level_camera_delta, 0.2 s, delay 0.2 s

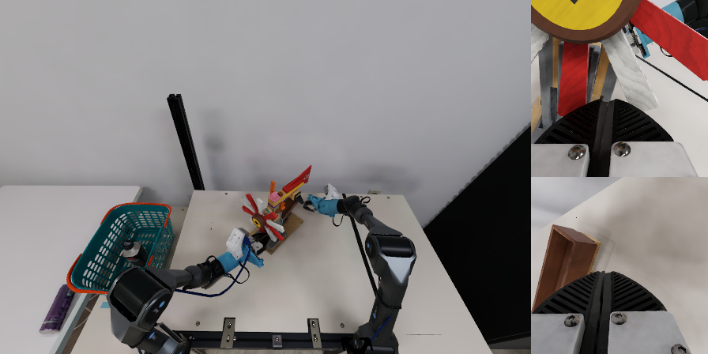R 209 795 598, -53 68 50, 75 65 -10, 0. L 23 727 401, 74 20 64, 67 -26 -69, 0. Camera 853, 2 71 70, 100 -3 0

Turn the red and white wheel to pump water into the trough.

R501502507489508519500 L479508518503494503500
